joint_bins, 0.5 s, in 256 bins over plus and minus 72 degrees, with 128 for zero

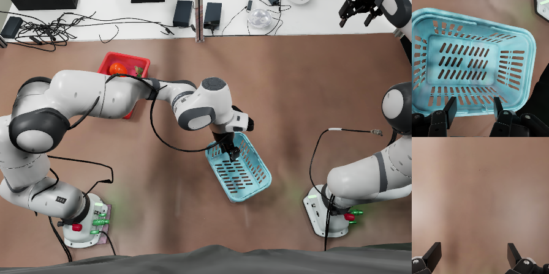R joints -2 4 -1 -86 -2 89 -7, 569 -569 465, -4 -2 -100, 3 -100 2, 88. L joints -19 24 -57 -109 0 128 -15, 152 -89 237, -29 -19 -94, -79 -50 35, 53. Camera -185 16 1182, 40 -2 -92, -4 -100 1

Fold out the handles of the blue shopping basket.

128 128 128 128 128 128 128 255 102 144 134 154 141 117 118 154
